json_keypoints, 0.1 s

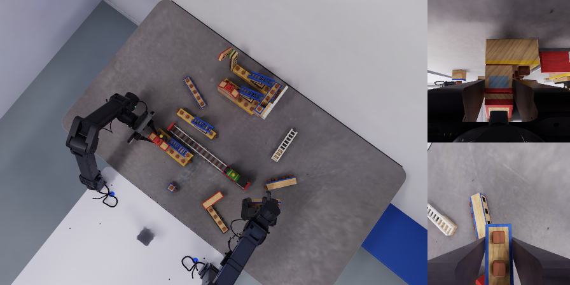R 384 -343 126, 54 -18 -82, -75 -54 -37, 31. L 304 226 55, -1 -86 -52, 100 -2 1, 31. Camera 296 -116 1526, 10 9 -99, 61 -79 -1
{"right": {"points": [319.8, -321.8, 224.6, 403.8, -329.4, 135.4, 365.0, -357.2, 116.1]}, "left": {"points": [305.5, 328.2, 116.9, 329.5, 225.0, 55.2, 278.2, 226.2, 54.5]}}

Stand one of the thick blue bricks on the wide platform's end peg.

{"right": {"points": [301.0, -304.0, 238.1, 381.7, -310.9, 148.9, 367.6, -321.4, 139.3]}, "left": {"points": [303.1, 333.7, 120.0, 311.8, 229.7, 59.9, 291.8, 230.0, 59.8]}}
